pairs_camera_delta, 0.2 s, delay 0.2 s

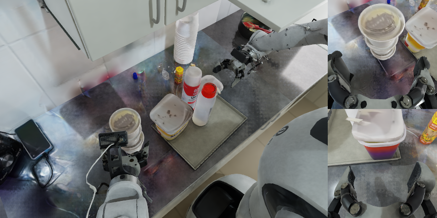R 260 -135 970, -74 67 2, -60 -69 41, 107. L -116 113 660, -13 -50 86, 99 -12 8, 119. Camera 820, 1 -52 -85

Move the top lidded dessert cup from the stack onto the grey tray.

R: position x=+0 y=+0 z=+0 grip=+1 | L: position x=-3 y=-14 z=+16 rotation rx=+0.2 ry=-0.1 rz=-0.1 grip=+1
